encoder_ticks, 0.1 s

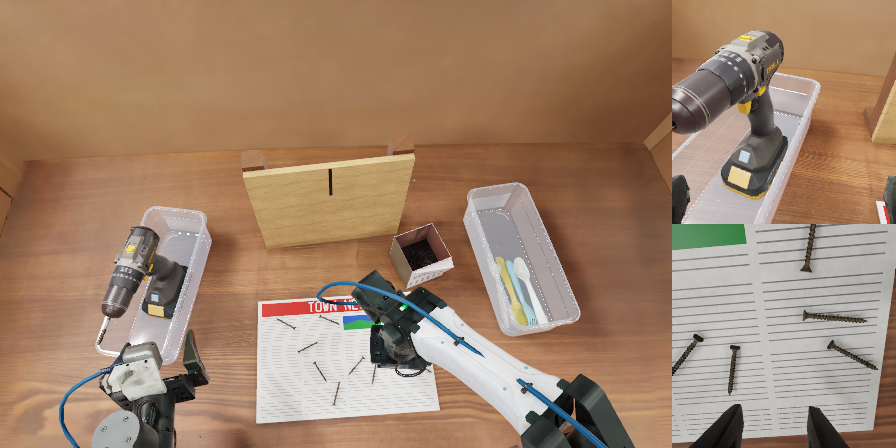R joints 38 94 61 -58 1 41, 220 -89 81, -1 -1 -100, -7 -100 1, 31. L joints 22 10 15 -20 13 2, 224 303 209, 96 17 -24, 18 -98 2, 95. Camera 45 21 933, 47 -1 -88, -3 -100 -1
2476,3113,2745,1387,2055,2511,31,2296,2158,2223,1817,2192,2074,95

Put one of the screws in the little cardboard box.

2642,3185,2773,1431,2050,2791,32,2296,2158,2223,1817,2192,2074,95
